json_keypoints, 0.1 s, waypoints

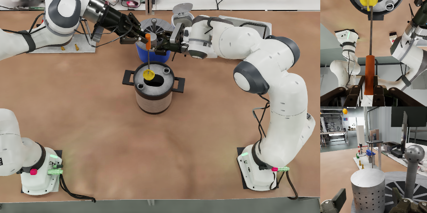R 577 -15 204, 37 90 -24, 92 -39 0, 81. L 340 9 507, -15 -84 -53, 99 -17 -1, 18. Camera -288 -23 1250, 42 -2 -91, -2 -100 2
{"right": {"points": [532.3, -122.9, 232.9, 530.5, 4.1, 204.0, 624.0, -35.0, 203.9]}, "left": {"points": [357.7, 109.6, 570.6, 358.6, 6.1, 506.9, 321.1, 12.4, 507.4]}}

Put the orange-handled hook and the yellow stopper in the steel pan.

{"right": {"points": [521.3, -147.3, 244.5, 519.1, -20.1, 215.2, 613.6, -59.6, 215.6]}, "left": {"points": [358.0, 109.2, 570.0, 349.9, 7.2, 506.5, 330.2, 10.6, 506.8]}}
